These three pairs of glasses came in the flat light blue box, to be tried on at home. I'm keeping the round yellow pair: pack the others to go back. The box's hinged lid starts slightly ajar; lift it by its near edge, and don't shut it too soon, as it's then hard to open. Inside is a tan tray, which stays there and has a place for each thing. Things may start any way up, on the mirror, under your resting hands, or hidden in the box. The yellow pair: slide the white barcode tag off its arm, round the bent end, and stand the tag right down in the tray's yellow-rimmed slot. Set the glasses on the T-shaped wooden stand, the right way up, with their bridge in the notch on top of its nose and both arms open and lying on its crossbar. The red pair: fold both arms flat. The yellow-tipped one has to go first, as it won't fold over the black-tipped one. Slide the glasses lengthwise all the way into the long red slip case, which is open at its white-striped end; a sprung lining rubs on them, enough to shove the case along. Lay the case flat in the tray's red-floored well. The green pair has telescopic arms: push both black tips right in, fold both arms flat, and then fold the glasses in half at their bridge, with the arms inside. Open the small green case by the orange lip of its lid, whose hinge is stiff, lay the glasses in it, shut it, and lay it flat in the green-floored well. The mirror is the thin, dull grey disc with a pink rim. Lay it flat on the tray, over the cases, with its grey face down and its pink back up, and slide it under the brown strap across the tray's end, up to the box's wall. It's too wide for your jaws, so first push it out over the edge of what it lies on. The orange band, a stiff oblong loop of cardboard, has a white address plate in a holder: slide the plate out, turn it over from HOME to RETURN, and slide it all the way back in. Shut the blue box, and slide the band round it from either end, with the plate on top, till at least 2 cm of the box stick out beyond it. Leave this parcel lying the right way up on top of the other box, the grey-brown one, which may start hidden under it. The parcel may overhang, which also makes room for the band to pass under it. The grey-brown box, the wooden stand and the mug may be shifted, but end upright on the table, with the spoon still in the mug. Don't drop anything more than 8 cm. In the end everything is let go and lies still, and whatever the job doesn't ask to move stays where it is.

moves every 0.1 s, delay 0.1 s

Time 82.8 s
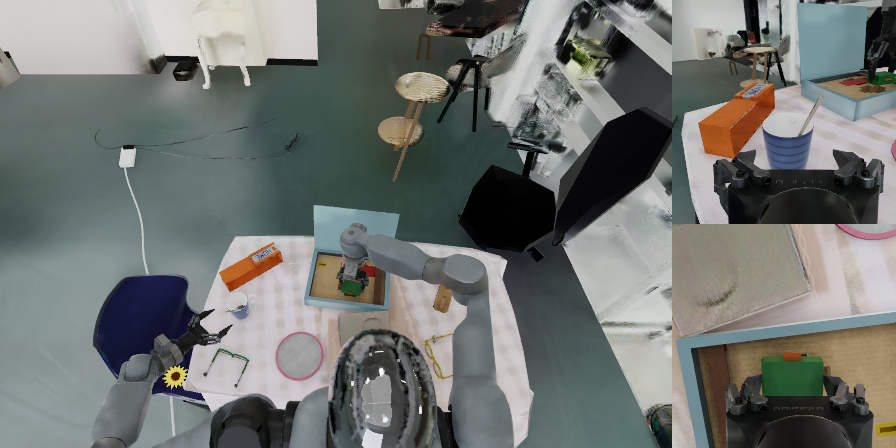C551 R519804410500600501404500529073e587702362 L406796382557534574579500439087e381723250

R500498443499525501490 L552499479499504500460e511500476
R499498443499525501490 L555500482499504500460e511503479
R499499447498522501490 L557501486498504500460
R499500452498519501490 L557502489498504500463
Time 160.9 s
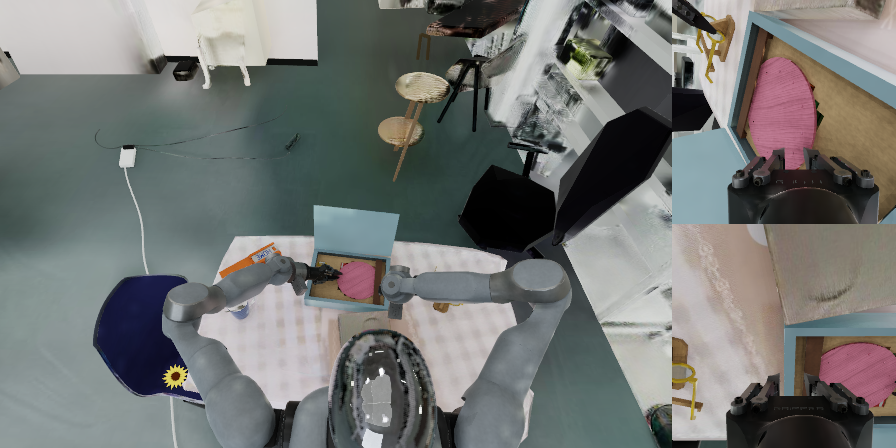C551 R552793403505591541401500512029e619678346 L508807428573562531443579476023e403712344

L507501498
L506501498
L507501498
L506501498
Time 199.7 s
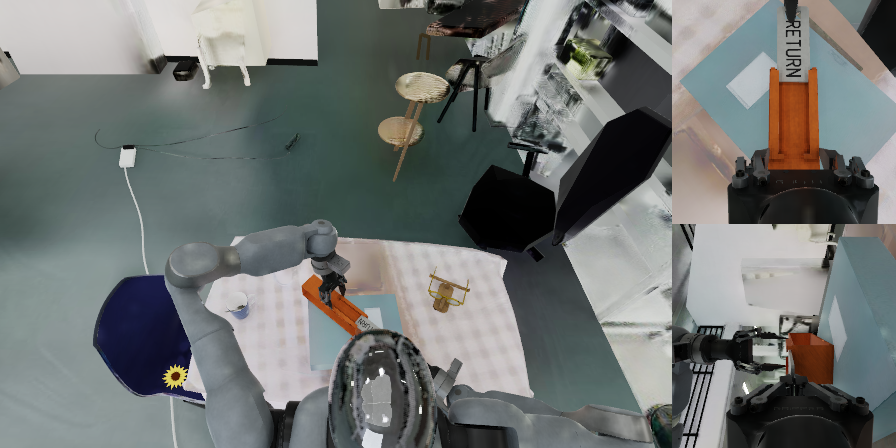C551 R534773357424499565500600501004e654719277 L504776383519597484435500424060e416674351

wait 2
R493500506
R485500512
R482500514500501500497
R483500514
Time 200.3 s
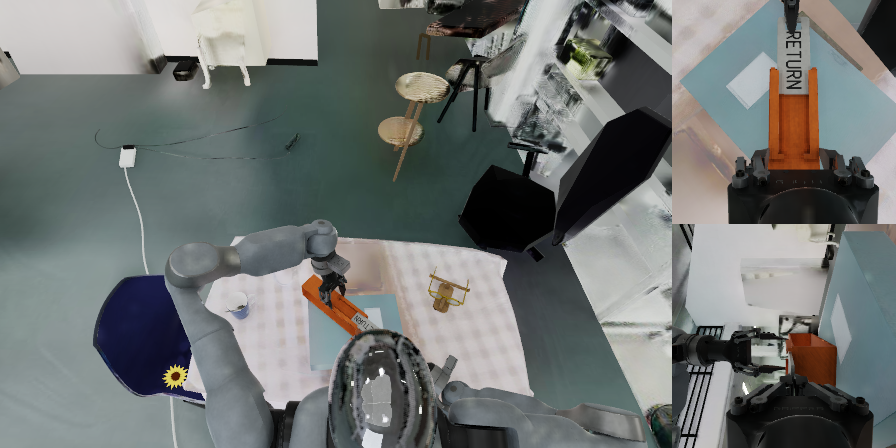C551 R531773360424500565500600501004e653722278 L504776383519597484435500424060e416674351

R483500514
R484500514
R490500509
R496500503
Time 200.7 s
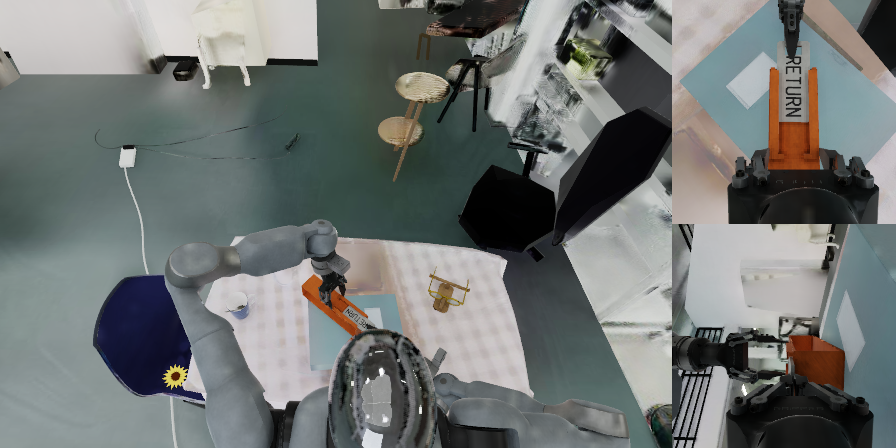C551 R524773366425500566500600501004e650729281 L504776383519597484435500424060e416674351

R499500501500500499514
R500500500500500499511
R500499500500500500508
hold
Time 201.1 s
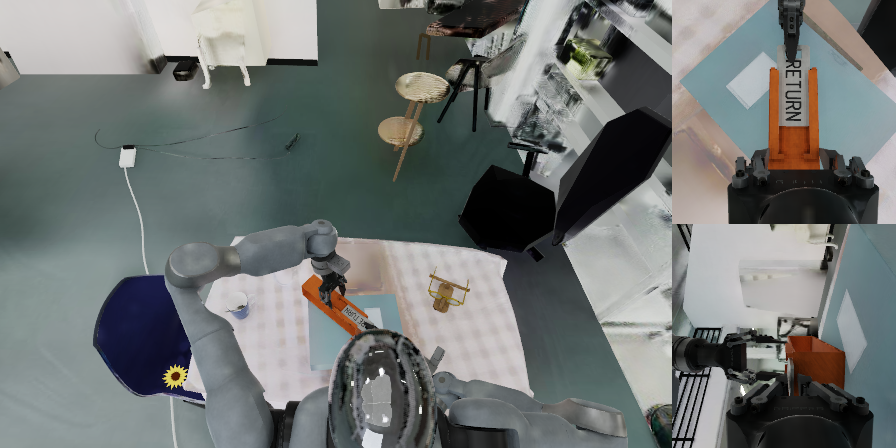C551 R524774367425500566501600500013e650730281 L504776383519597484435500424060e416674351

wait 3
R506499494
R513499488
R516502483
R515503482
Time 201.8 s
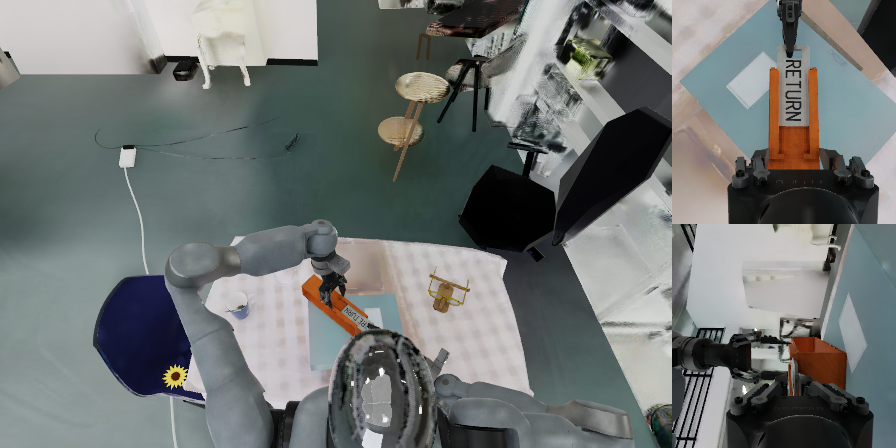C551 R526772365425499566500600502013e651727280 L504776383519597484435500424060e416674351

R508503488505493487500
R501504494511488474500
R501498502515487471500
R499496501515486472500
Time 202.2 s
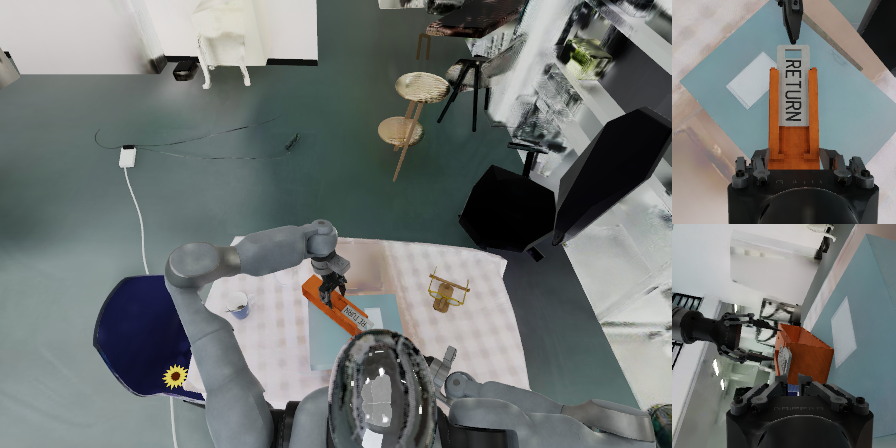C551 R529775360420510560520598509013e654717278 L504776383519597484435500424060e416674351

R500496501516485470495
R500496501517485468495
R499495502517485468488
R498495501517484468491
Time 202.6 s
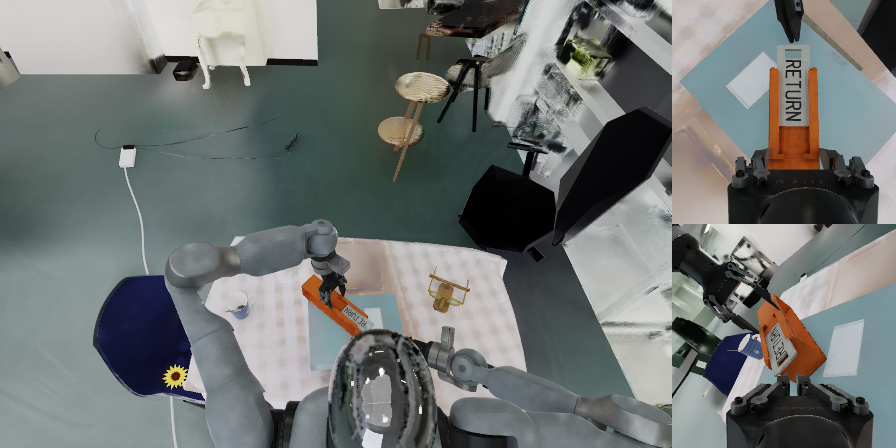C551 R529778358421542545559570540006e656709278 L504776383519597484435500424060e416674351

R498495502518483467500
R496494502518483468500e494528519
R495493502518483469500e490537529
R494495500517484469500
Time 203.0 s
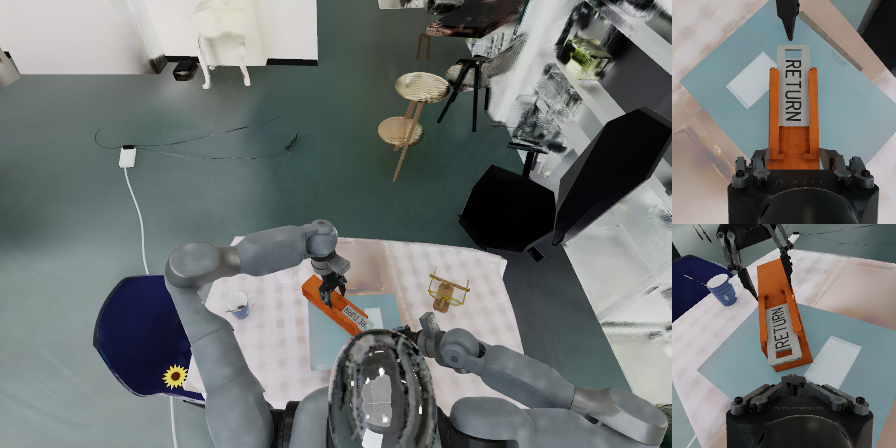C551 R530780358440569540571522567000e654713284 L504776383519597484435500424060e416674351

R486493506510490483500
R486498510505494490500e489482556
R484499514503498496500e487493542
R483500516
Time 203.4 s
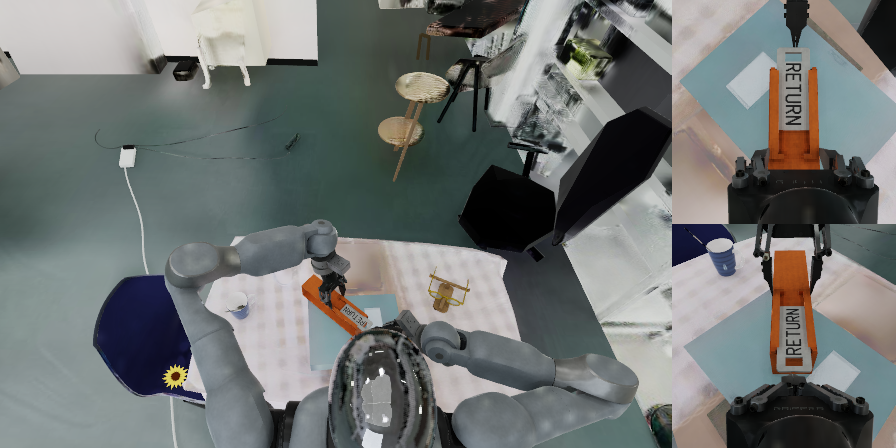C551 R525779361450576542565500576000e651713303 L504776383519597484435500424060e416674351

R486499512
R491497509
R495495507e496486514
R496495506e497480513
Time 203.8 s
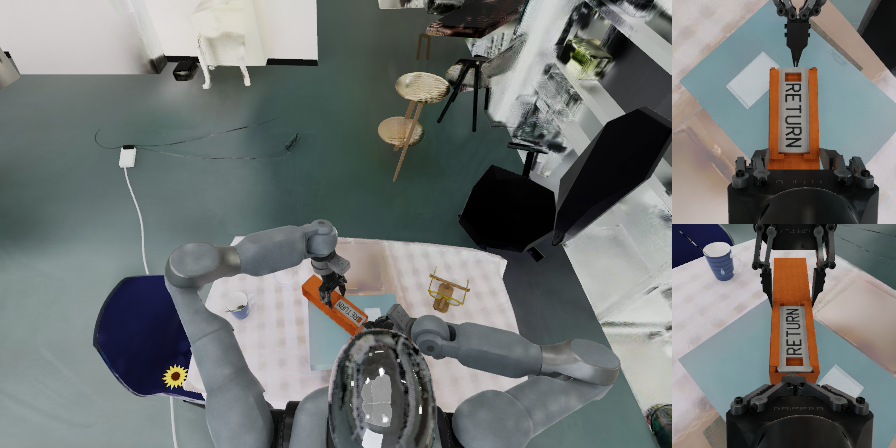C551 R521779364451576542565500576000e647714312 L504777383519597484435500424060e416674351

R497493506
R497492505
R497493505
R498495504e499492504
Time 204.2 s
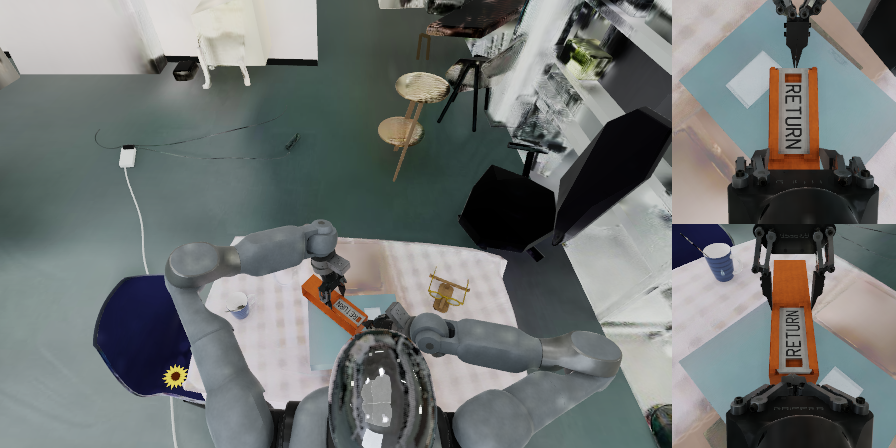C551 R521778365451577542565500576000e647709314 L504777383519597484435500424060e416674351

R498496504e499492504
R498496504
R498497504
R498497503
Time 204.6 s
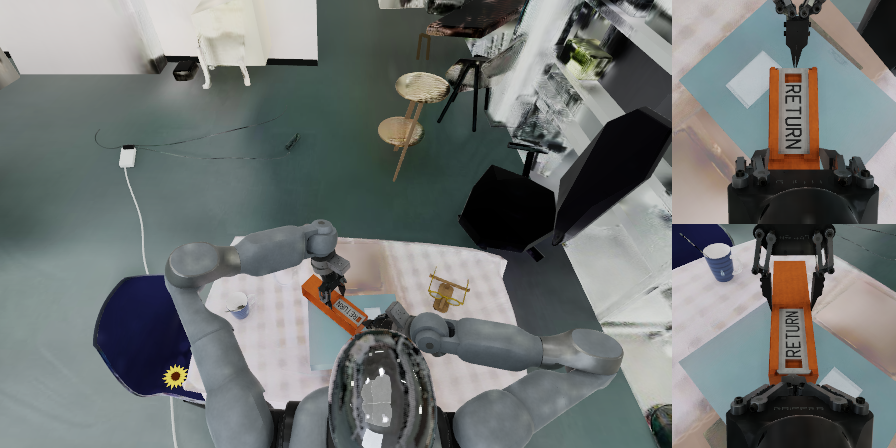C551 R521777365451577542565500576000e647707314 L504777383519597484435500424060e416674351

R498497503
R498497503
R498497504
R498497504
R498497503
R498497503
R498497503
R502496499502493505500
R506496495504486509500
R514502497504484509500 L494488495499504501490
R511504497503482510500 L487476491499508502490
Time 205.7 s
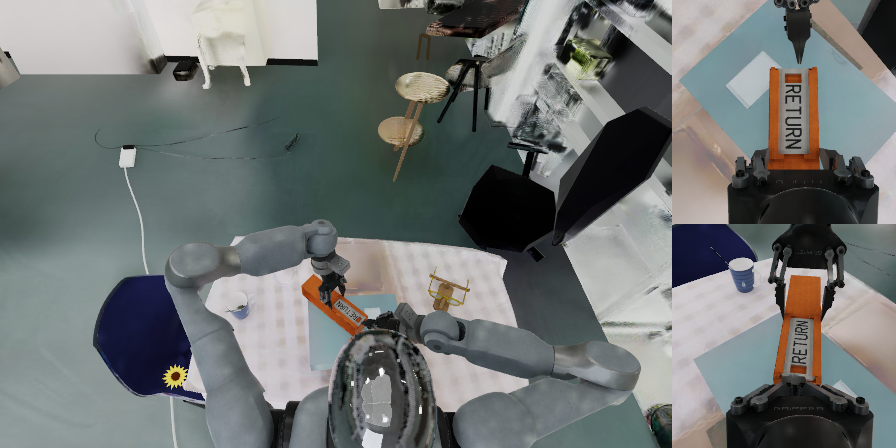C551 R520774364441571539555501584000e651705307 L504777383519597484435500424060e416674351

R511504500503482510500 L472475486500517503490
R510504500504482511500 L460480481500524503490
R509504501503484509500 L456487476499526504490e485481482
R509506502502487507500 L458488476499526504490e488480481
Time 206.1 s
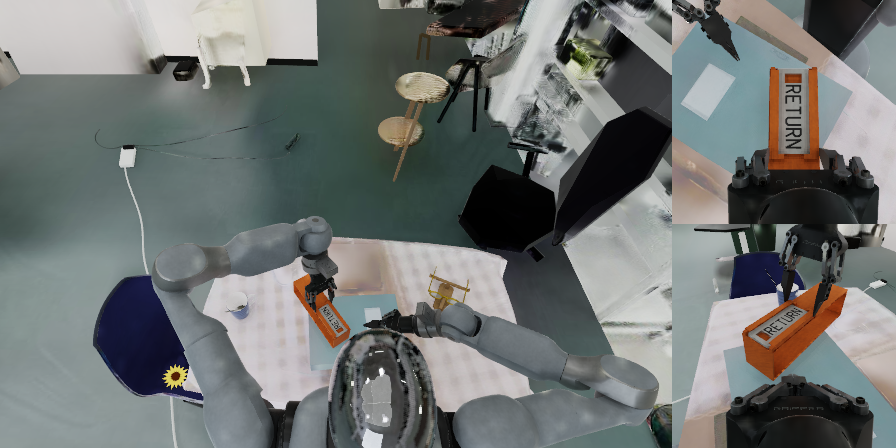C551 R522773360419555520524501597000e654704297 L490770374508597476416494446060e411670347

R506504503502492505500 L460493478499524504490
R505506502501495502500 L463499479499522504490
R502504499 L470509482499518503490
R501504500 L477515486500515502490e498490492
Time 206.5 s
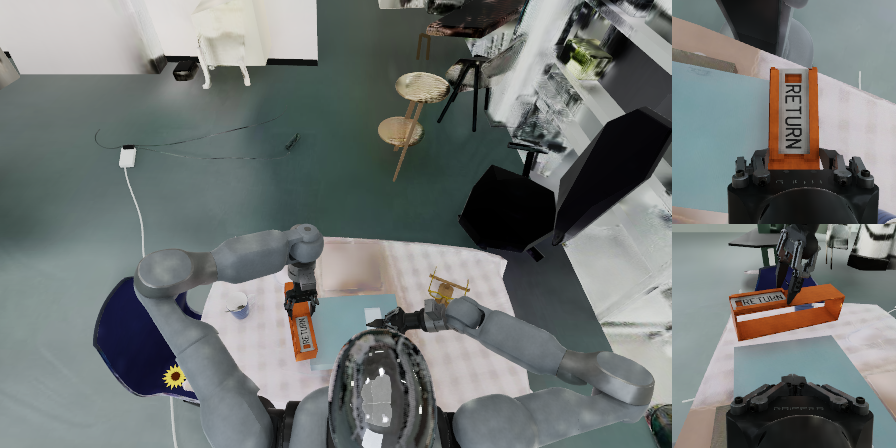C551 R524773361413549511512499599000e653704299 L473769365493596474403487478060e406666341

R501503499 L486521491500510501490e505488498
R501503499 L492522496500506501490
R501503499 L498525499
R501503499 L503528501
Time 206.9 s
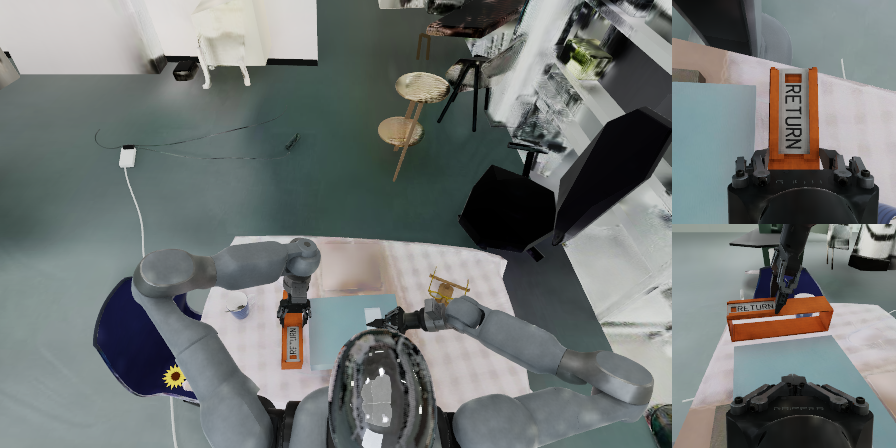C551 R524773361413549511512499599000e653704299 L467779361487596474402485492060e407665341

R501503499 L505524503e513499511
R500503499 L504520504e514496509
R500502500 L501512506
L501507505
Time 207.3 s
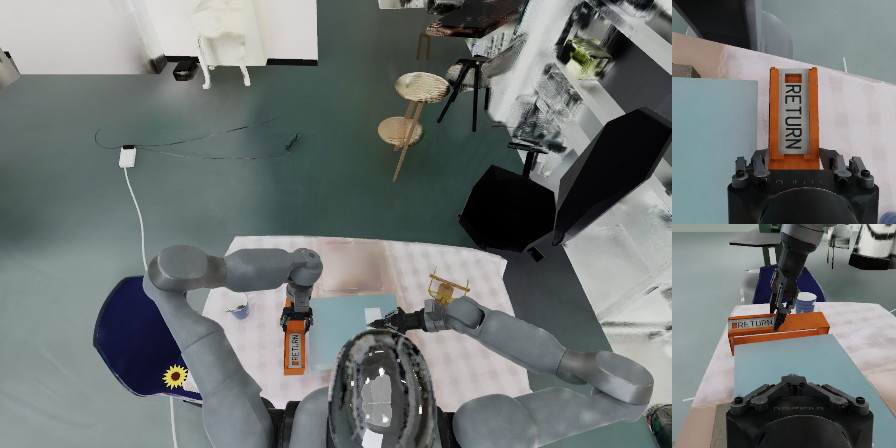C551 R525774361413549511512499599000e653705299 L468790360487596473401485492060e411667345

L501502505
L502499506
L502498506
L502497505
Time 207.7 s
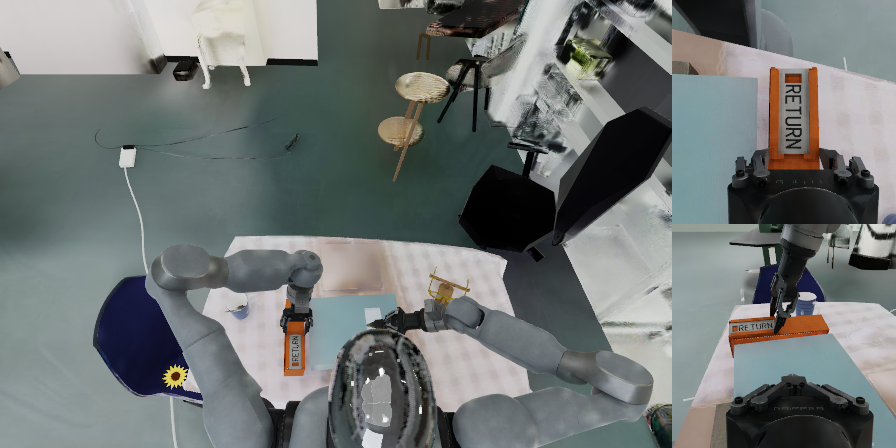C551 R525774361413549511512499599000e653705299 L468791360487595473402484492060e412668346

L502497505
L501497505
L501497505
L502497505
L502497505
L501497505
L501497505
L502497505
L502497505
L503496507
L505495508502500500490
L506495509503500500490
L506494509503499499490
L505494508e506489499
L504495507e506489500
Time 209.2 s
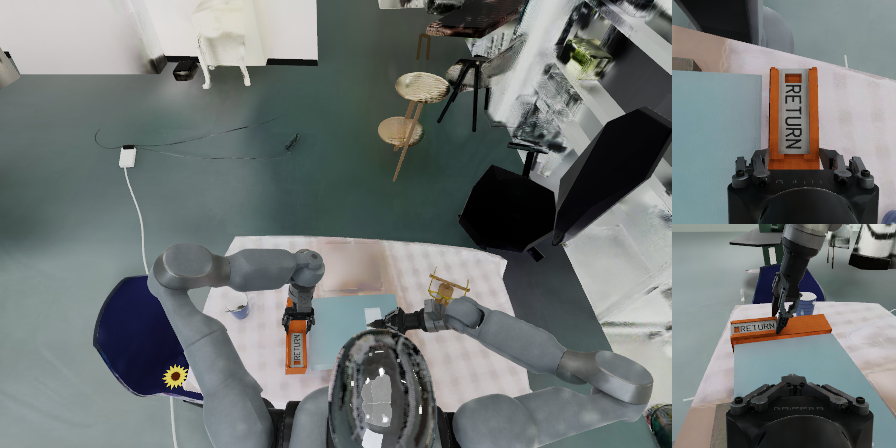C551 R525774361413549511512499599000e653705299 L469791361487596474402484492060e413667347

L501496506
L501497505
L502497505
L502496505
L502497504
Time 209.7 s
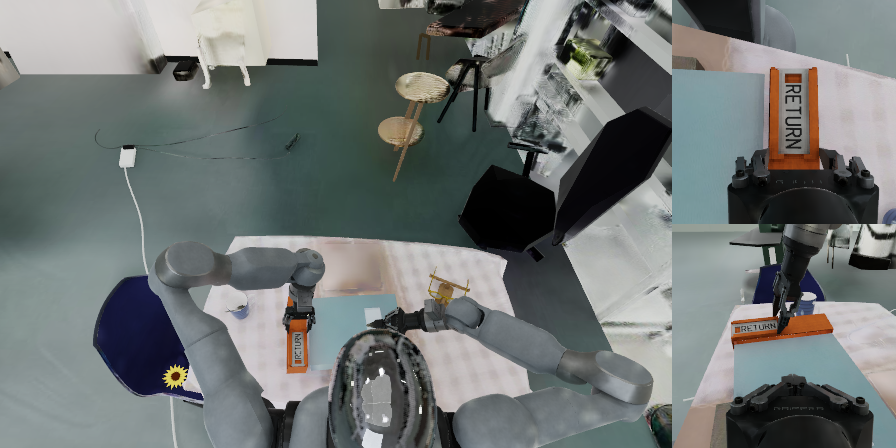C551 R525774361413549511512499599000e653705299 L470790362487596475402485491060e414665347

L502497504
L501498504
L501498504
L501498504
L501498504
L502498503
L502498503
L501498502
L501498502
L501499501
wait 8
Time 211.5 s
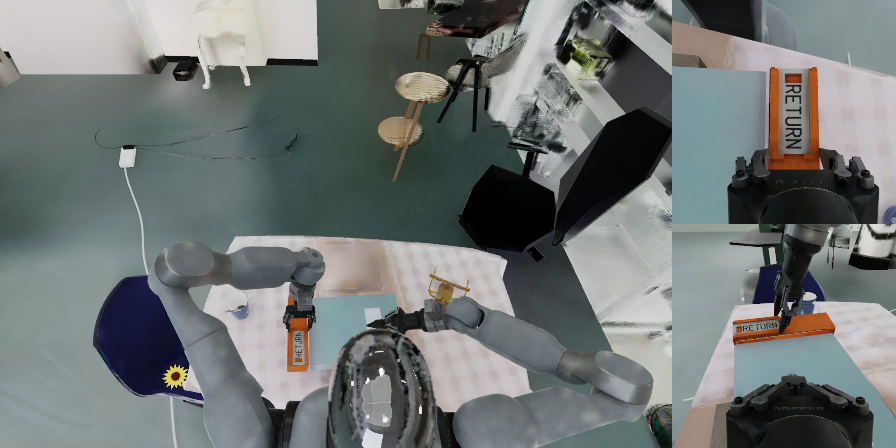C551 R525774361413549511512499599000e653705299 L470790363488596476402485491060e414664347

L501500498
L502501497499501501490
L501501497
hold
L498501499
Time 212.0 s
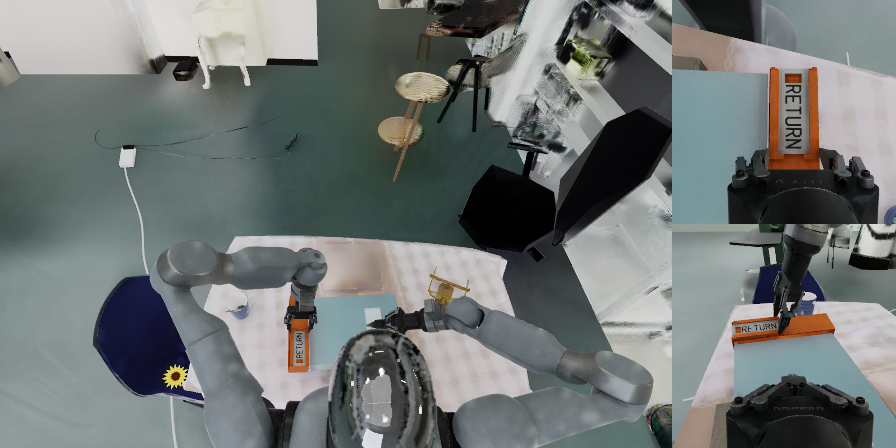C551 R525774361413549511512499599000e653705299 L471790362487596476401485492060e415664347

L498501499
L498501499
L498501499
L498501499
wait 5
L504501500
L507502500499499499490
L507504501
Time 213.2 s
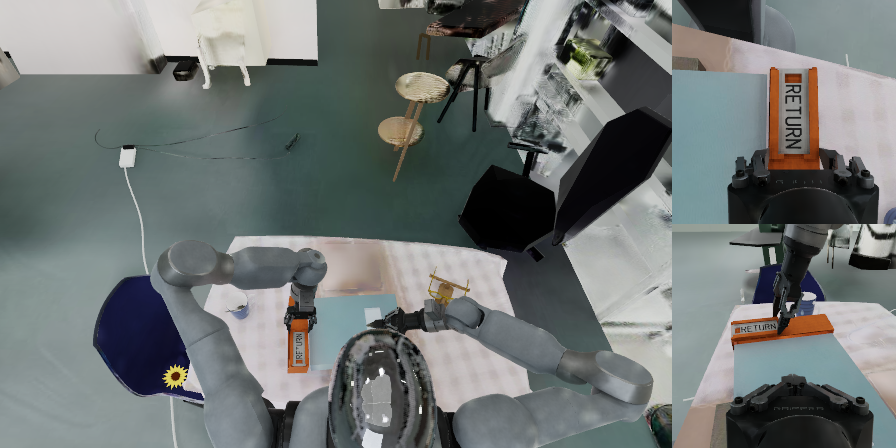C551 R525774361413549511512499599000e653705299 L471790361487596475402484491060e416665347

L505505502
L505503501
L506502501501501498490
L508502501501500494490
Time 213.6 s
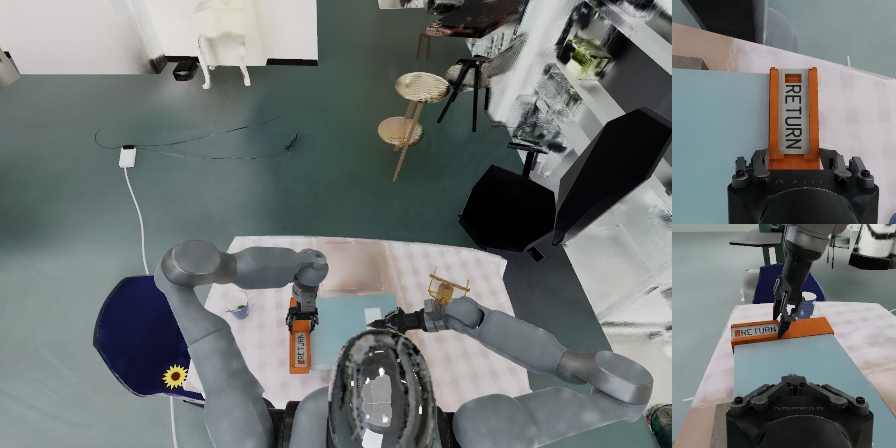C551 R525774361413549511512499599000e653705299 L472792362488596474402485491060e416666348

L508502500501500491490
L508502500501500491490
L509501500501500491490
L509501500501500493490
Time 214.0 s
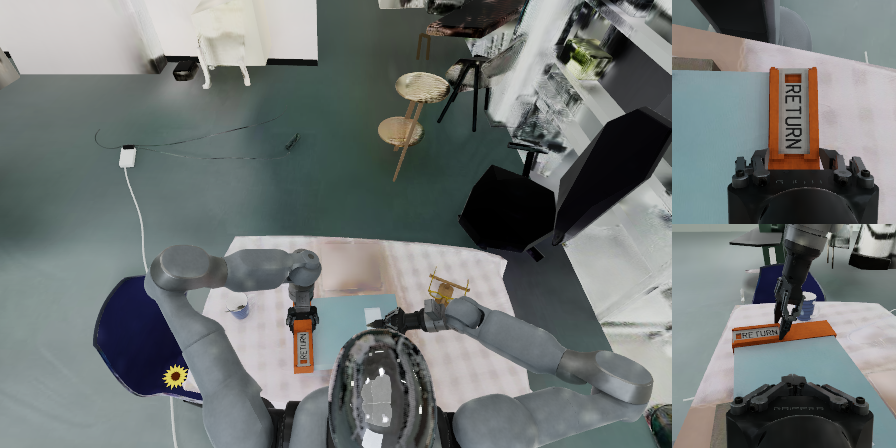C551 R525774361413549511512499599000e653705299 L474793362498597475400496491060e411668346

L505500499500500497490
L504500499
L503500499
L502500499
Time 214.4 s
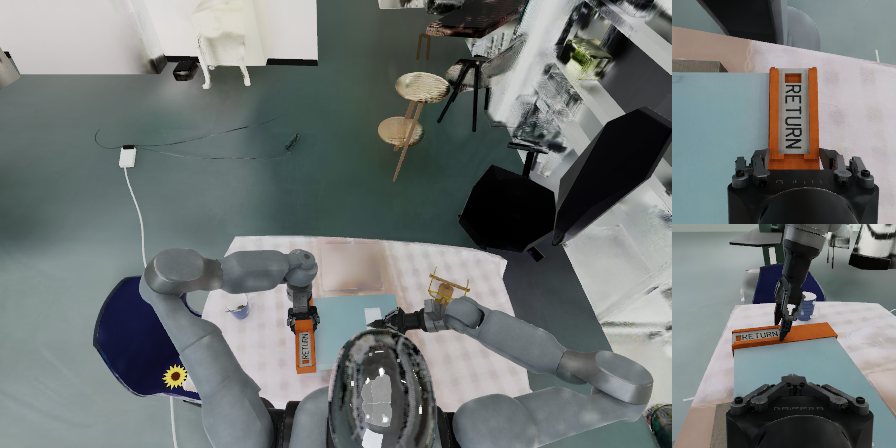C551 R525774361413549511512499599000e653705299 L476793362502597475400500491060e409669345

L502500499
L503500500
L503500500
L502500499
L502500499
L502500500
L502500500
L502500499
L502500499
L512500501
L522500501
L526499502
L525499502
L516500502
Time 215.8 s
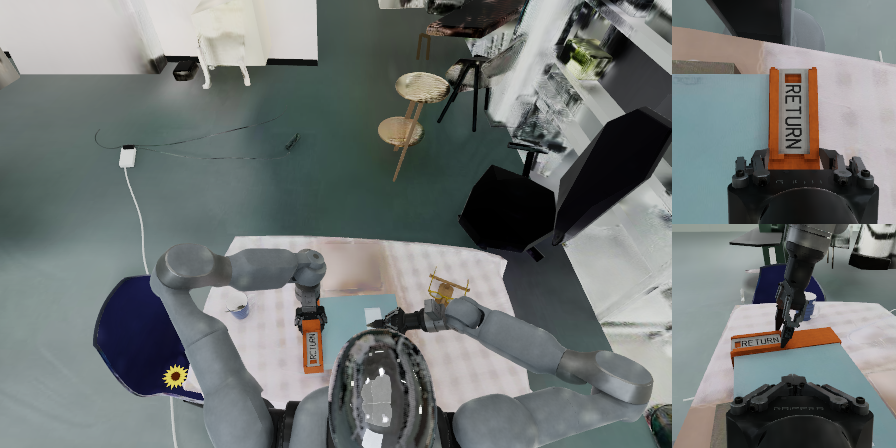C551 R525774361413549511512499599000e653705299 L483793362502597475400500491060e414669348

L514500502e506506506
L515500502e507507507
L517499502
L511499501
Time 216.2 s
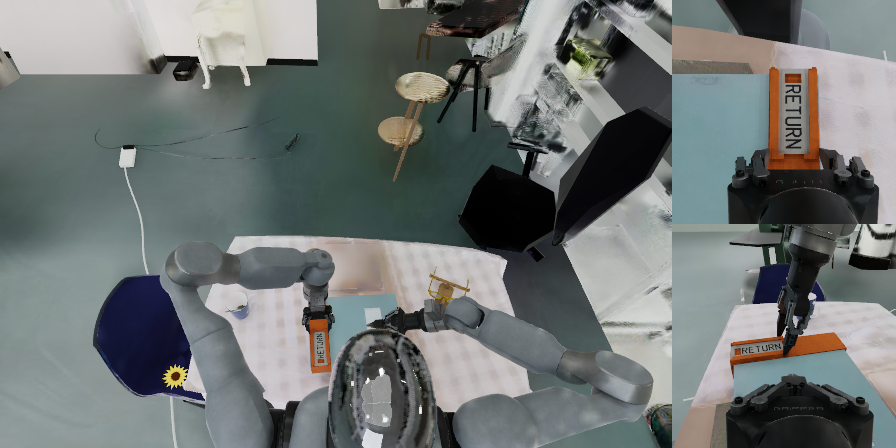C551 R525774361413549511512499599000e653705299 L488793363502597475400500491060e417670351

L509500501
L509500501
L509500501
L508500501
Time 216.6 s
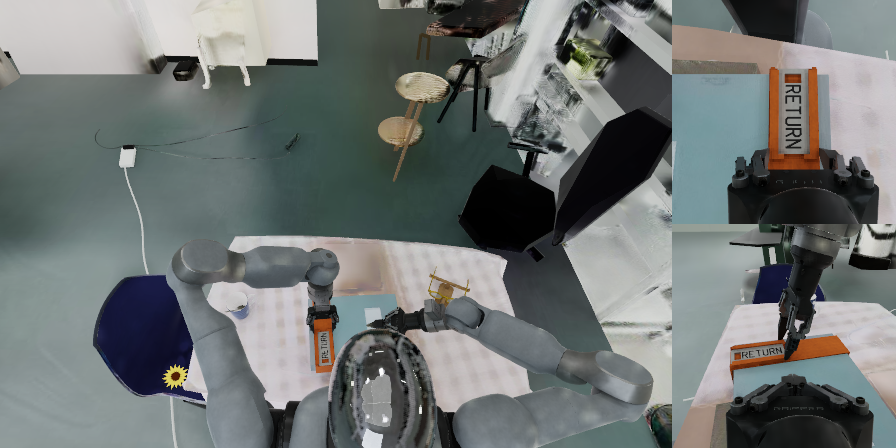C551 R525774361413549511512499599000e653705299 L492793363502597475400500491060e420670352

L508500501
L507500501
L506500501
L506500501
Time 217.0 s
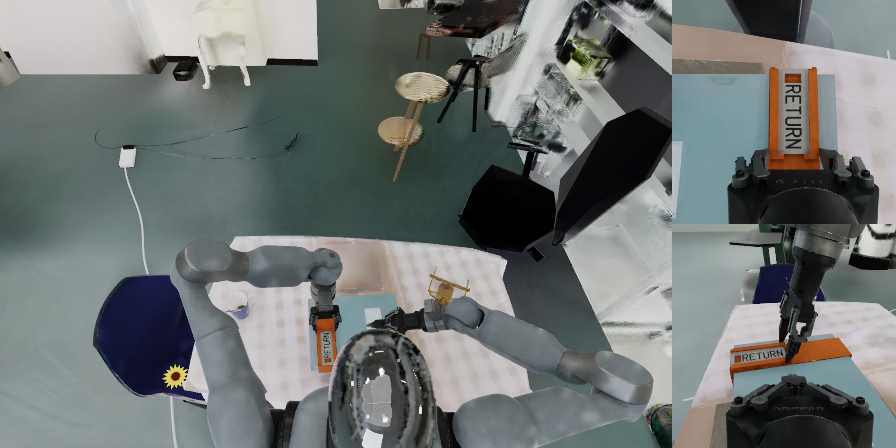C551 R525774361413549511512499599000e653705299 L493793363502597475400500491060e422670353

L505500500501500500519
L503500500501500500519
L502500500500501500516
L502500500500501500505
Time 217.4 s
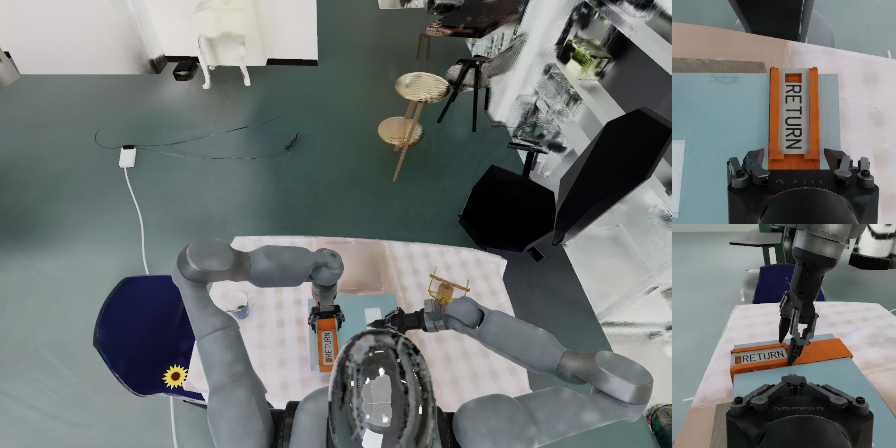C551 R525774361413549511512499599000e653705299 L494793363502597476400500490073e422670353

L502500500
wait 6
R511493499500500500540 L500483504
R523487497500500500540 L500466508
R525484500500501500540 L500456514
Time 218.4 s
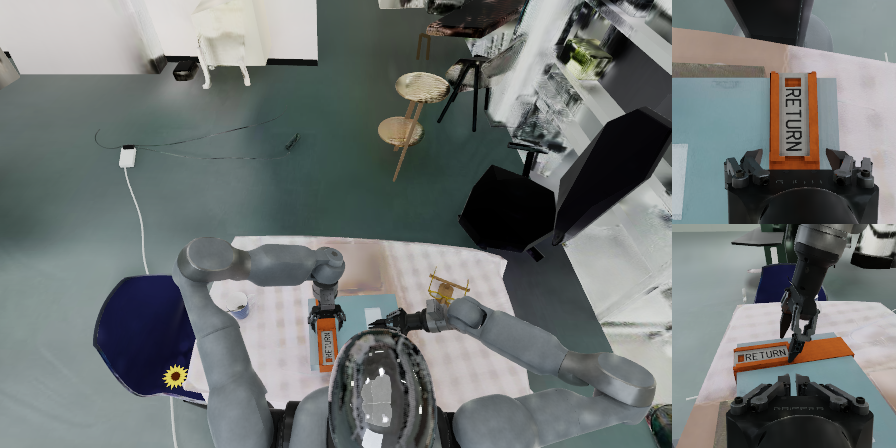C551 R527773360414549510511500599017e654704297 L495789363501597474400499492077e423668353

R520485500501501500533 L498455514
R513490500501501500520 L498459511
R508493500501500500510 L499464510
R503496500 L499476507
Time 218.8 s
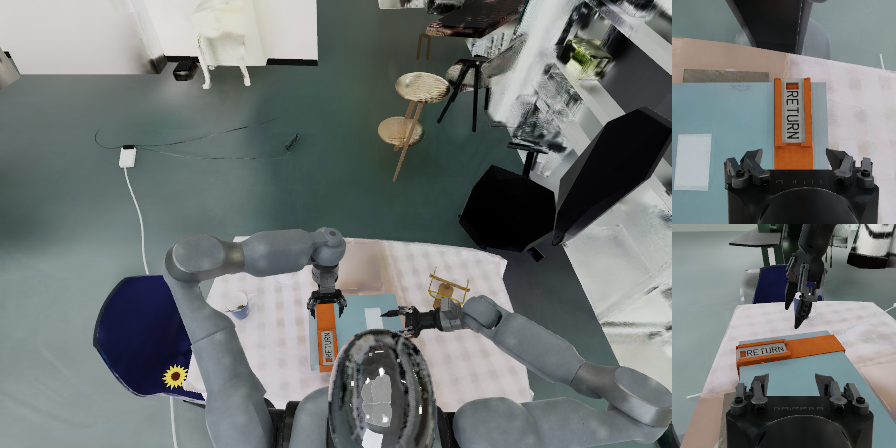C551 R535769359414549511512500599058e655701289 L495772367501597475400499492077e421661349

R501497501 L500484506
R501498501 L499492503
R501498501 L499496503e501494497
R501498501 L499498502e501495498
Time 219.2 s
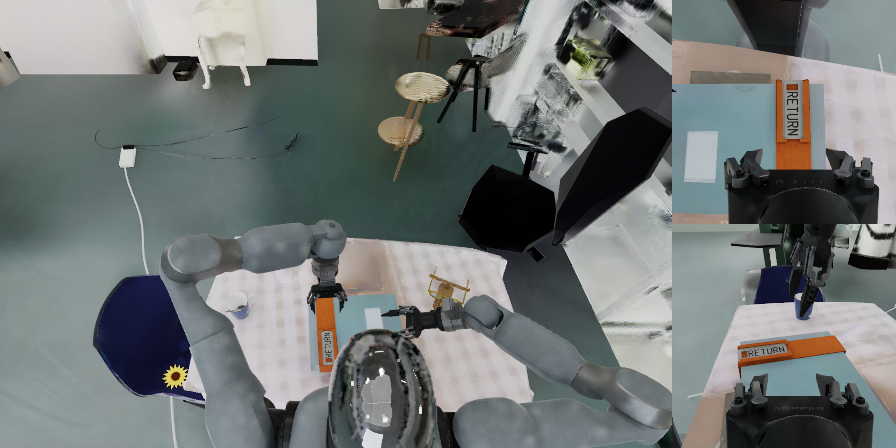C551 R535768359414549511512500599059e656701288 L495766368502597475400499492077e421658347

L500499502
hold
hold
hold
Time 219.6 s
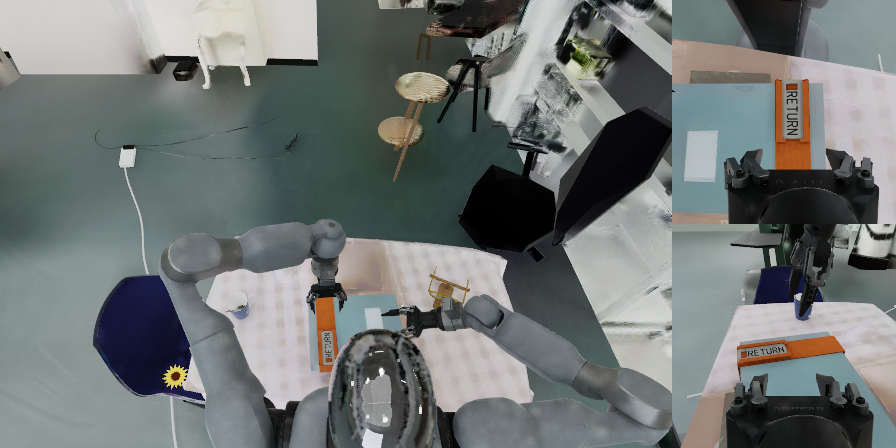C551 R535768359414549511512499599059e656701288 L494766368502597475400499492077e421657347

hold
hold
hold
hold
